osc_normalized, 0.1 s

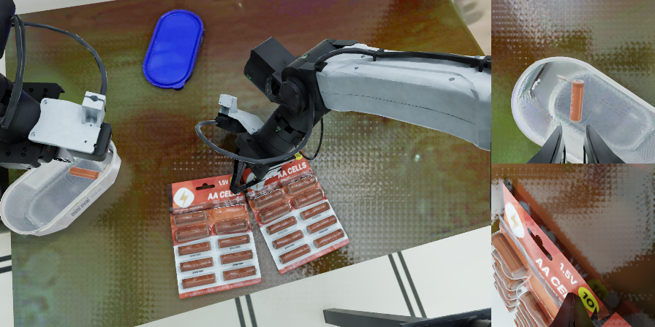R 281 9 13, -39 60 -70, 36 -60 -71, 0. L 333 240 98, -2 -18 -98, -97 25 -2, 16. Camera 118 51 547, 34 -11 -93, -15 -99 6

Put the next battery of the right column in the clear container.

[0.000, 0.000, 0.000, 0.000, 0.000, 0.000, 1.00, -0.024, -0.036, 0.002, -0.012, 0.007, 0.015, 0.67]
